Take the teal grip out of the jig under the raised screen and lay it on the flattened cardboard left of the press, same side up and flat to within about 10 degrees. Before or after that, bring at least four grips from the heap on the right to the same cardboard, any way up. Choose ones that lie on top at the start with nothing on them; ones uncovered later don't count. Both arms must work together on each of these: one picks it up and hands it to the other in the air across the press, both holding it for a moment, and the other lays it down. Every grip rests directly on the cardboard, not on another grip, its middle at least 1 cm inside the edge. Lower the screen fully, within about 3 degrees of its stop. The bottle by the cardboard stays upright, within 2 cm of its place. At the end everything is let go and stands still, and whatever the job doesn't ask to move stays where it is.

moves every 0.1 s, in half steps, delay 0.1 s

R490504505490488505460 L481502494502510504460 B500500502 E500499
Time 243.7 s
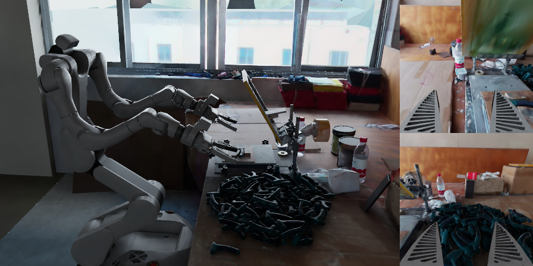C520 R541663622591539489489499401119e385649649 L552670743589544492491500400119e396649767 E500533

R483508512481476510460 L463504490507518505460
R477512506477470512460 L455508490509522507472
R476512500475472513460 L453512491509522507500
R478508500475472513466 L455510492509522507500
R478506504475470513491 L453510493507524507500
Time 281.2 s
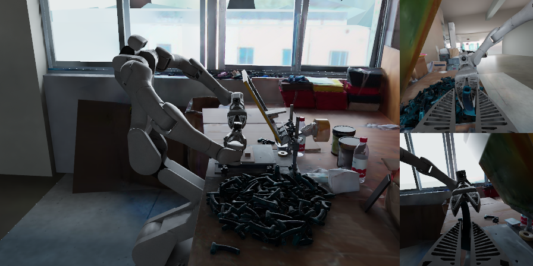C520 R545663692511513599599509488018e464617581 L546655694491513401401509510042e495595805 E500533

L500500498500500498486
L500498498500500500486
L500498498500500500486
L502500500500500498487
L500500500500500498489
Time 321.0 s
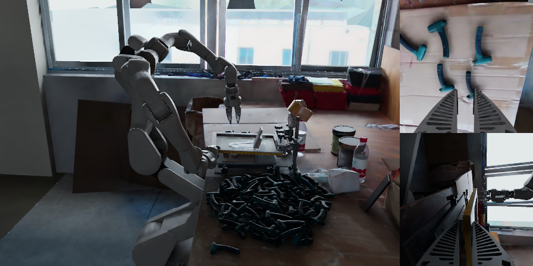C520 R523684687531519593510402517027e457602572 L553687806511597520401511500034e480554813 E500533

R504514500
R502514500500502496500
R502508502e492514501
Re492510501
R498504498
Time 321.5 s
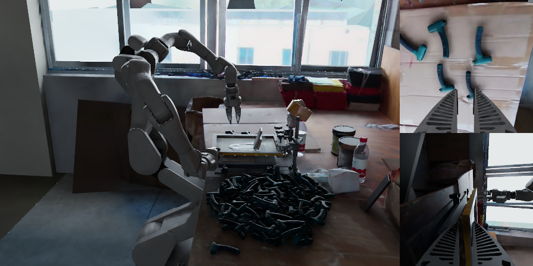C520 R524687687533518593506402517027e457604573 L553687806511597520401511500034e480554813 E500533

hold
hold
hold
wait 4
R491494473500500500508
R482488443500500500508
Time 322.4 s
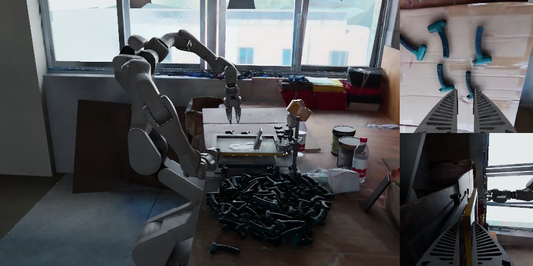C520 R523687686532518593507402517028e456604573 L553687806511597520401511500034e480554813 E500533

R483486431500500500505
R495490452
R493460450
R484426437
R497440454
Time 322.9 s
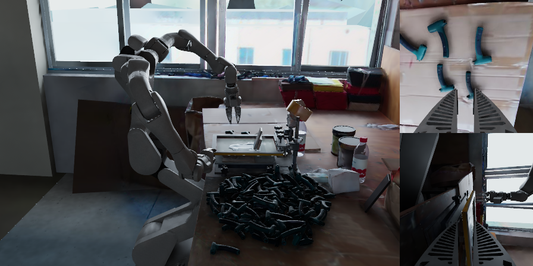C520 R517682674531519593507402517033e448600570 L553687806511597520401511500034e480554813 E500533

R510474481
R504496498
hold
hold
hold
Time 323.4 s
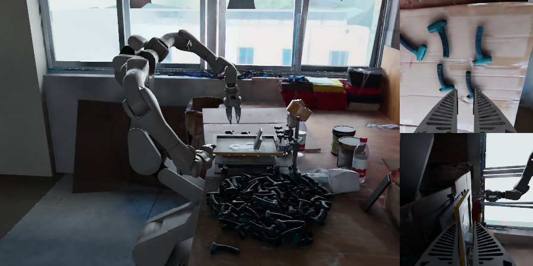C520 R518676670532518593507402517033e441597569 L553687806511597520401511500034e480554813 E500533

hold
hold
hold
hold
hold
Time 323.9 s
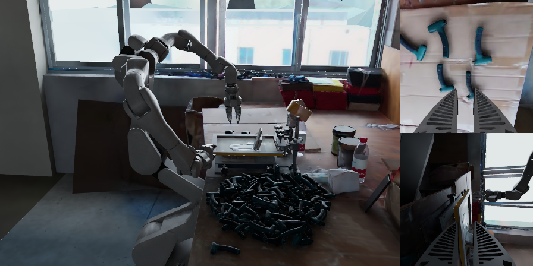C520 R518676670532518593507402517033e441597569 L553687806511597520401511500034e480554813 E500533

hold
hold
hold
hold
hold
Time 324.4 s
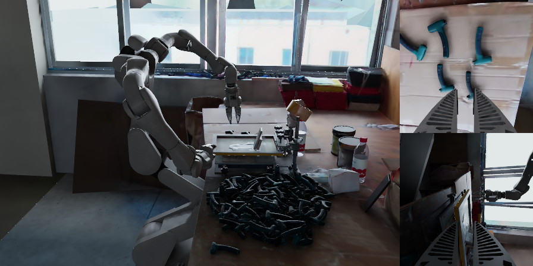C520 R518676670532518593507402517033e441597569 L553687806511597520401511500034e480554813 E500533

done
